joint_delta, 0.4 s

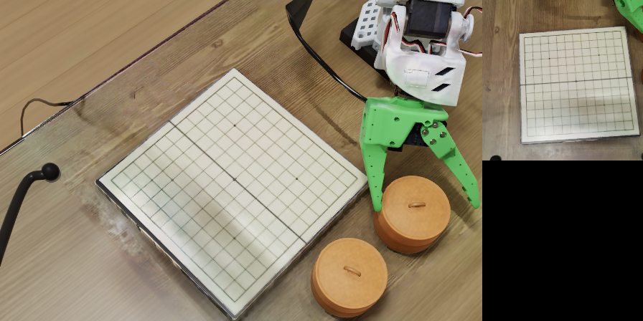R joints -40 -46 79 14 92, 140 129 48, 53 44 -73, 64 -76 0, 70. Camera 396 202 567, -30 -34 -89, -75 66 0

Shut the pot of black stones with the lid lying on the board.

R510463478558498502
